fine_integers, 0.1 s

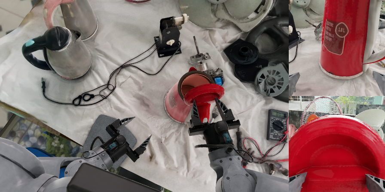R 348 -106 283, 86 47 -19, 48 -88 1, 60. L 228 55 157, 83 -42 -35, -45 -89 0, 82. Camera 97 -5 942, 30 11 -95, 34 -94 0
34788,-10622,28300,-21445,-5588,-17690,6020,22836,5533,15671,23210,-5495,16023,8199

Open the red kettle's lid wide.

34171,-9722,28212,-21739,-4978,-17930,5354,22817,5532,15662,23215,-5485,16015,8260
